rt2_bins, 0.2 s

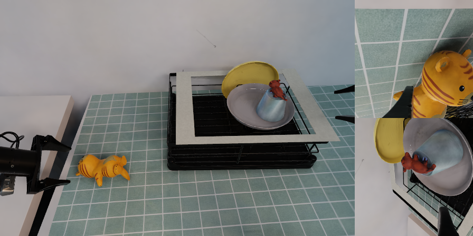R 317 -283 270, 63 41 -65, -71 -3 -70, 43. L 310 360 75, 30 -58 -76, 95 20 22, 85. Camera 19 34 577, 67 3 -74, 0 -100 -4

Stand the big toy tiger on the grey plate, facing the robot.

0 128 128 128 128 128 128 143 132 118 118 118 130 122 35
